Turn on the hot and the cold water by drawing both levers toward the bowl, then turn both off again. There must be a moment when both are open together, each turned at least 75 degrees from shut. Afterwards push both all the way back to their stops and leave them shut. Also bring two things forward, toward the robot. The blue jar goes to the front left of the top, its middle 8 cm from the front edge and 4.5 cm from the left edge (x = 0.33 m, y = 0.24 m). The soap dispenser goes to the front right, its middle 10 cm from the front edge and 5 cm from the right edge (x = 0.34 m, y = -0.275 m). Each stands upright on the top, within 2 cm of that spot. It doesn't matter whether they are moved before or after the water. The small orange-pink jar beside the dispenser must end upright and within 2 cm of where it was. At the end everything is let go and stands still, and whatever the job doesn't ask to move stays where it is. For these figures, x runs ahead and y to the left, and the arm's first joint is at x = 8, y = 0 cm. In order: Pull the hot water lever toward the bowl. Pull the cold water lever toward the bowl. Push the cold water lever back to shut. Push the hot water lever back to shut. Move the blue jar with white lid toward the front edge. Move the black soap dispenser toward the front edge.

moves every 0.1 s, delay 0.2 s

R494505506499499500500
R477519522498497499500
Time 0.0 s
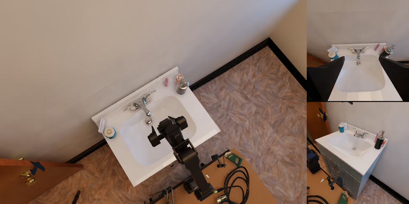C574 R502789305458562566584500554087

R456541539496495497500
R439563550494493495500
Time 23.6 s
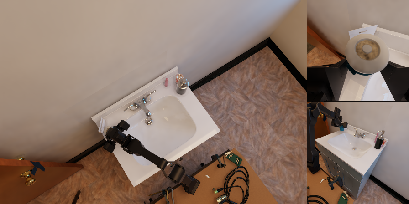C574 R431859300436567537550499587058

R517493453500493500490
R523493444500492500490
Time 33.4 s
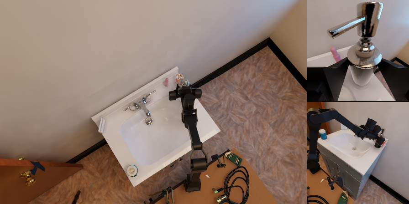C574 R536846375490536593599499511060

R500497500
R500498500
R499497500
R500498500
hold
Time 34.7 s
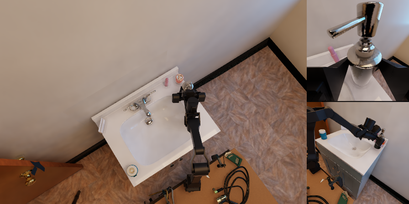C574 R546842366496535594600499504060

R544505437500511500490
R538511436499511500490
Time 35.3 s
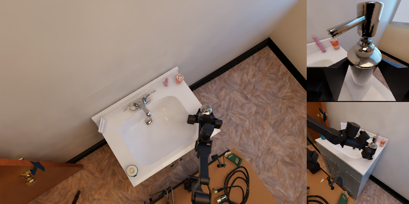C574 R570845331517535592598499483060

R504505491
R501502498
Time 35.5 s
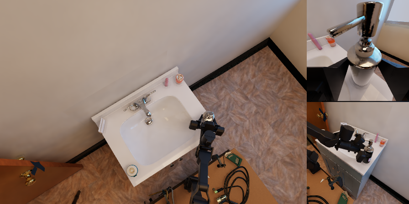C574 R572847326520535591598499479060

hold
hold
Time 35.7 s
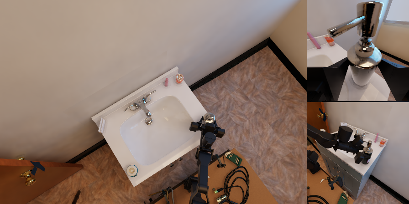C574 R572847326520535592598499479060

hold
R499506500
R500510500
R500510500
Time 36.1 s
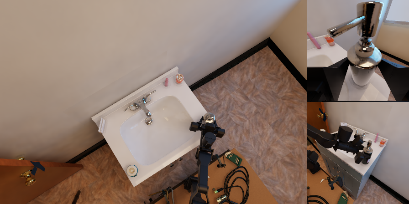C574 R572848326520535592598499479060

R500507500
R500504500500500500526
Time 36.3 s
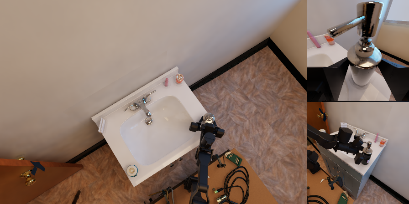C574 R572850326520535592598499479060

R500502500499500500526
R500501500499500500522
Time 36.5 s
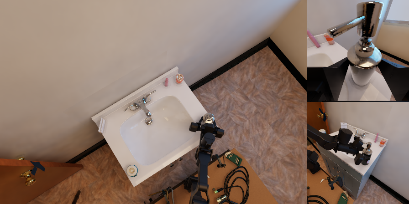C574 R572850326520534592598499479063

hold
R500502500
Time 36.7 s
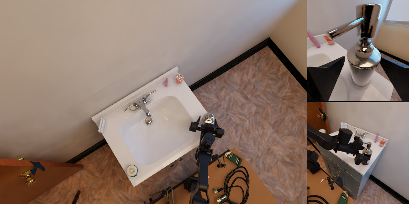C574 R572850326520535592598499479087

R500502500
hold
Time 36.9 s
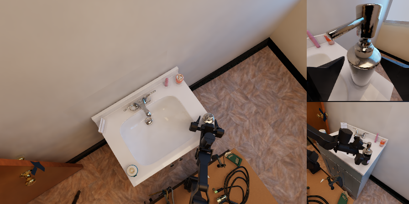C574 R572850326520535592598499479086

R499497496
R498493491
R497491489
R497491489
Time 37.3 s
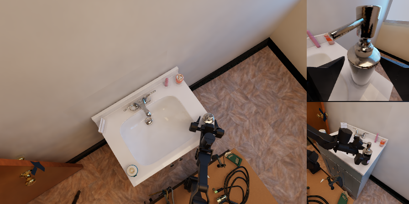C574 R572849324520535592598499479086

R497490489
R498491489
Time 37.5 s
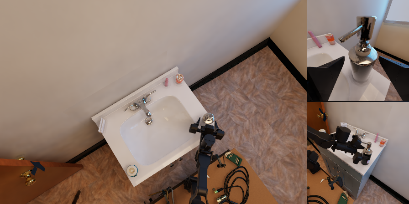C574 R571847322520535592598499479086

R498491489
R498491489
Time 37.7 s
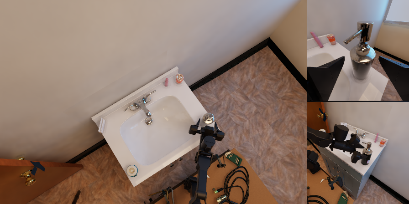C574 R571845320520535592598499479086

R497490489
R497490489
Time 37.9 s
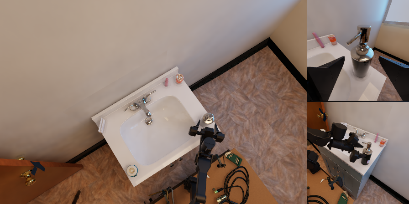C574 R570843318520535592598499479086

R499493494
R500497498
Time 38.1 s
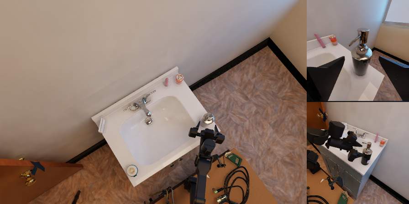C574 R570841315520535592598499479086

R500500500
hold
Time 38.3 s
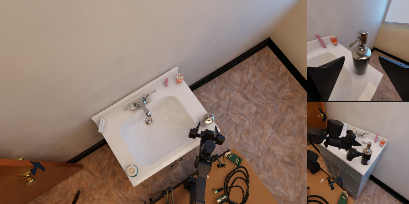C574 R570841315520535592598499479086

hold
hold
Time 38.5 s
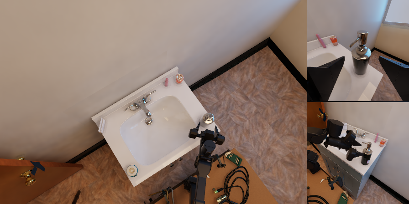C574 R570840315520535592598499480086

hold
hold
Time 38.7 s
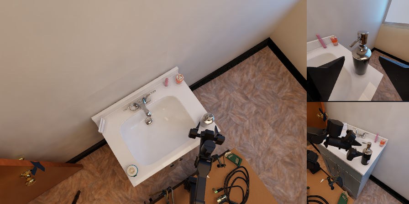C574 R570840315520535592598499480086

hold
hold
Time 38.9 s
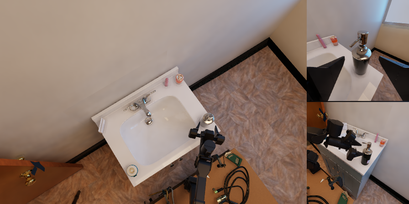C574 R570840315520535592598499480086

hold
hold
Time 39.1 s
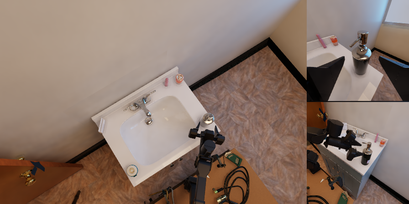C574 R570840315520535592598499480086

hold
hold
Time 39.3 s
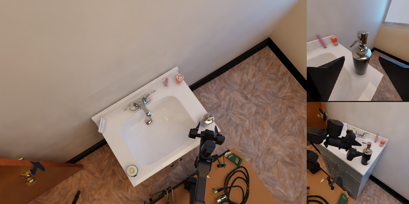C574 R570840315520535592598499480086

hold
hold
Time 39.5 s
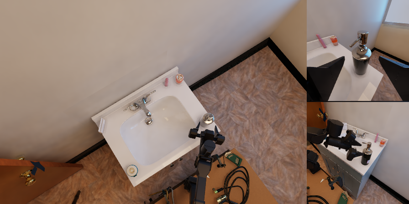C574 R570840315520535592598499480086

done
